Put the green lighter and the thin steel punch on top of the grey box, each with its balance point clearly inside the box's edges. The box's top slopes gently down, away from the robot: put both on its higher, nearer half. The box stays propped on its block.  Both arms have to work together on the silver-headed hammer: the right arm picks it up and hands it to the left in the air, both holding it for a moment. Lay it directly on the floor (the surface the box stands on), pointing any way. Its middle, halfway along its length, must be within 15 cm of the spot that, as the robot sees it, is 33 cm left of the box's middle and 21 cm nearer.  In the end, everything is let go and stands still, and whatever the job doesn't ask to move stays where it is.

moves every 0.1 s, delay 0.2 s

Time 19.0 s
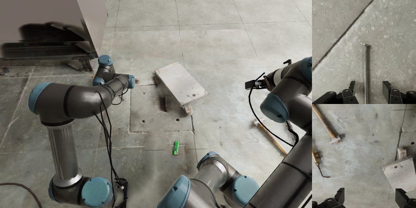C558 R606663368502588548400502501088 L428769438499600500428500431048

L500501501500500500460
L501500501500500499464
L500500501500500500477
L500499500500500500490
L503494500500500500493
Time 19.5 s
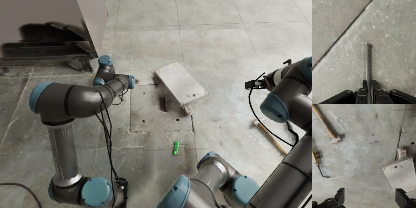C558 R606663368502588548400502501088 L428770439500600500428500431007

L505489500500500500495
L516479498497508498495
L528468498495515496495
L542459497492523494494
L551453495490527492494
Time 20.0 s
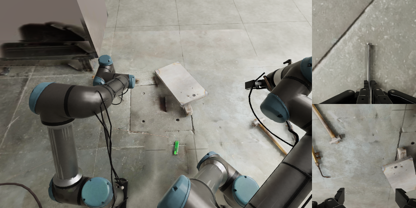C558 R606663368502588548400502501088 L430767438500600498426499433006

L558450495491524493495
L563449494493520494494
L565449494496513496494
L567450493498508498494
L551461495499504499494
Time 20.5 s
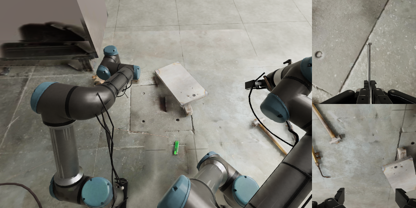C558 R606663368502588548400502501088 L445754437505599489412499452006

L536472497
L521483498
L512490500
L507493500
L504495500
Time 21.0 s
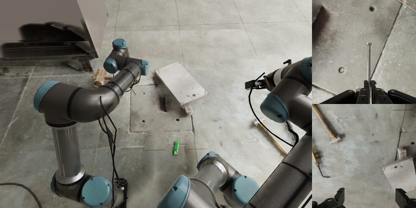C558 R606663368502588548400502501088 L457746436506599487411499455006

L503496501
L501497501
hold
hold
hold
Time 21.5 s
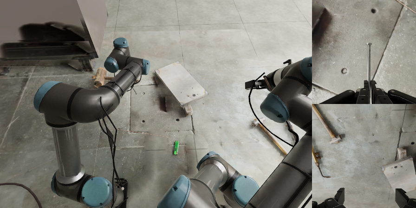C558 R606663368502588548400502501088 L458744436506599487411500455006

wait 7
L517502502
L563505506
L626508506
L619507505
L666510495
L629508492
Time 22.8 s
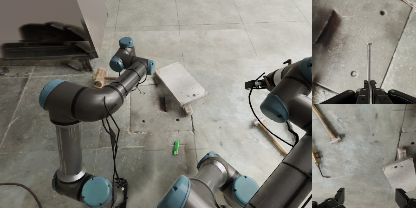C558 R606663368502588548400502501088 L475745438506599488411500455006

L661511478
L624509480
L638510469
L602508474
L590507473
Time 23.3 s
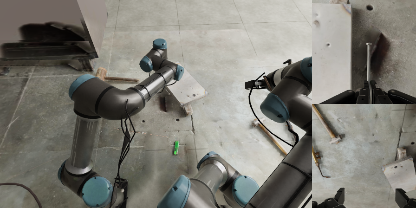C558 R606663368502588548400502501088 L517748435506599488411500455006

L561505480
L539503486
L523502491
L512501495
L506501498
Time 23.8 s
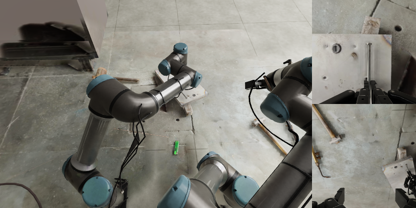C558 R606663368502588548400502501088 L538750429506599488411500455006

L501500500
L498500501
L496500501
L496500501
L496500501
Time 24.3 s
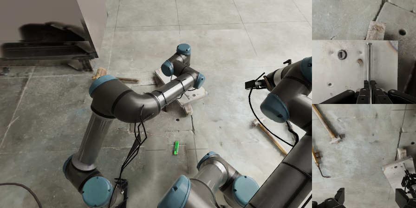C558 R606663368502588548400502501088 L541750428506599487411500455006

L496500501
L497499501
L499499501
L500498501
hold
hold
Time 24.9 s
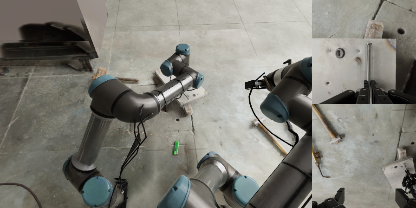C558 R606663368502588548400502501088 L539750429506599487411499455006

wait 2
L501501500
L501503500
L501506499
L501508499
L500509499
L500510498
L499509499
L499508499
L499506499500501500524
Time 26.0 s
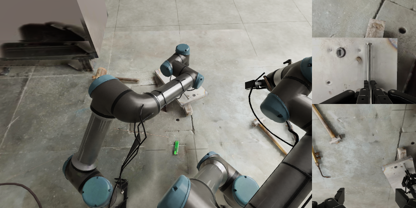C558 R606663368502588548400502501088 L540751429506599488411500455006

L499505499500501500524
L499504499500501500524
L499503499500500500524
L499497496500500500520
L499490494500500501506
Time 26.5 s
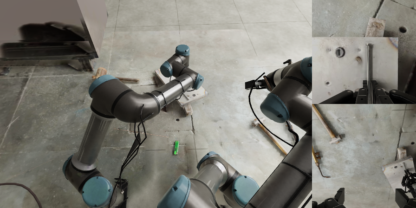C558 R606663368502588548400502501088 L540752429506599488411500455025

L498478483501508501540
L496466473503516501540
L494457459505524501540
L492452448506529501540
L493461456505523500540
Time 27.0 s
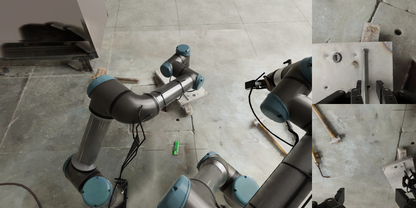C558 R606663368502588548400502501088 L539747424505599489407500462038

L495472468504516500536
L497484481502509500522
L499491490501505500518
L500495495501502500514
L500496498500501500505
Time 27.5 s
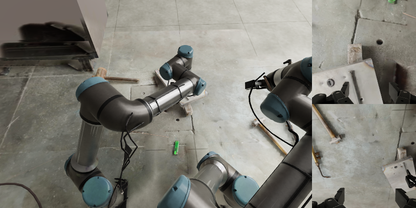C558 R606663368502588548400502501088 L537738414502600492402501481082

L500498499
hold
hold
hold
hold
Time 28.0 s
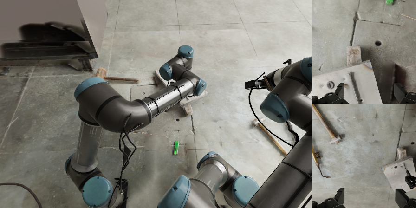C558 R606663368502588548400502501088 L537737413502600492402501482088

L502502496501501500500
L506508482501502500500
L510516460501505500500
L513526433502509501500
L512535408503512501500
L506543387503515501500
L497549372504517501500
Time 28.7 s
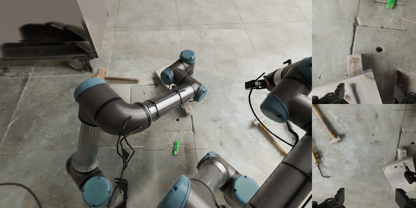C558 R606663368502588548400502501088 L540741403502600493401501487088

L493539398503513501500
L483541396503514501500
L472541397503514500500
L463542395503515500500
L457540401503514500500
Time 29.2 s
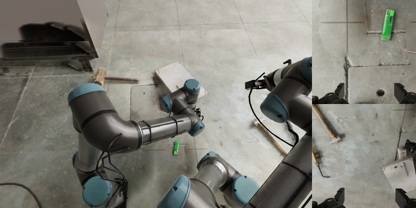C558 R606663368502588548400502501088 L540754369500600497400500502088

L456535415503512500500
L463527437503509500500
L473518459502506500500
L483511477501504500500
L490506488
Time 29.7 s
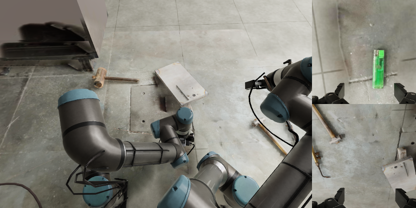C558 R606663368502588548400502501088 L529764343500600500401500515088

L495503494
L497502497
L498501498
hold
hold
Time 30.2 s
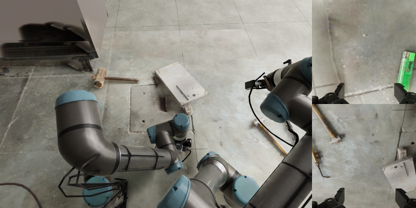C558 R606663368502588548400502501088 L527765340500600500401500517088

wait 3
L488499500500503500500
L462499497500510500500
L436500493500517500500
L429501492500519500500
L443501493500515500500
